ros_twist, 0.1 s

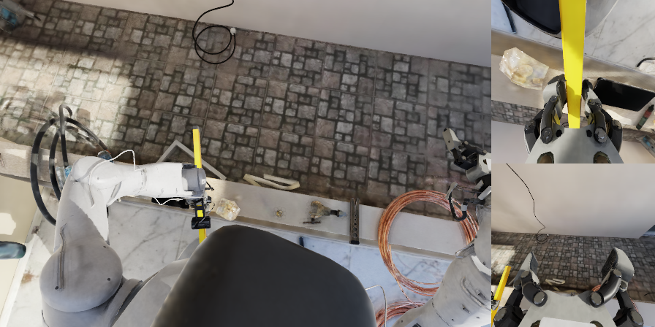R 559 -338 649, 93 28 -24, 29 -96 -2, 120. L 226 238 43, -24 -12 -96, -47 88 1, 26. Camera 178 25 1214, 23 9 -97, 37 -93 0

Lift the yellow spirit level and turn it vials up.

right_twist: {linear: {x: 0.000, y: 0.000, z: 0.000}, angular: {x: 0.00, y: 0.00, z: 0.00}}
right_gripper: {position: 0.120}
left_twist: {linear: {x: -0.011, y: 0.001, z: 0.121}, angular: {x: 0.00, y: 0.00, z: 0.00}}
left_gripper: {position: 0.000}
